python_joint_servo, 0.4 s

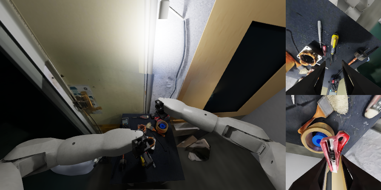R joints -58 -33 77 86 37 -30 88, 611 -113 98, 9 -19 -98, 92 39 1, 40. L joints 51 47 -85 -125 -35 21 86, 334 76 107, 0 1 -100, -54 84 1, 44. Torso joints -304. Base. Camera 155 60 751, 76 0 -65, 0 -100 0
right.servo_j([-1.016, -0.573, 1.352, 1.496, 0.638, -0.517, 1.538])
right.gripper.move(0.040)
left.servo_j([0.882, 0.828, -1.489, -2.189, -0.609, 0.365, 1.494])
left.gripper.move(0.044)
torso.move(-0.304)
base.move(0.000, 0.000, 0.000)

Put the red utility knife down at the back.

right.servo_j([-1.049, -0.432, 1.310, 1.240, 0.645, -0.788, 1.578])
right.gripper.move(0.000)
left.servo_j([0.875, 0.789, -1.580, -2.204, -0.678, 0.294, 1.465])
base.move(0.000, 0.000, 0.001)
